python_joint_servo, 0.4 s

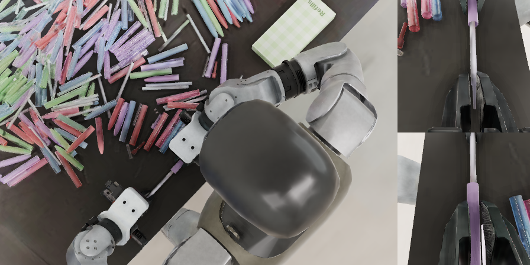R joints -27 -36 54 -33 11 49 34, 143 38 13, -3 72 -69, 100 4 0, 10. L joints 5 71 -26 -11 -21 -12 -51, 140 125 10, 3 -77 -64, -100 -5 0, 5. Camera 38 99 1057, 12 -11 -99, -70 -71 0
right.servo_j([-0.477, -0.622, 0.936, -0.574, 0.196, 0.848, 0.601])
right.gripper.move(0.010)
left.servo_j([0.083, 1.242, -0.452, -0.192, -0.367, -0.212, -0.888])
left.gripper.move(0.005)

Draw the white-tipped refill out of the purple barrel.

right.gripper.move(0.004)
left.servo_j([0.116, 1.271, -0.412, -0.051, -0.406, -0.361, -0.964])
left.gripper.move(0.000)
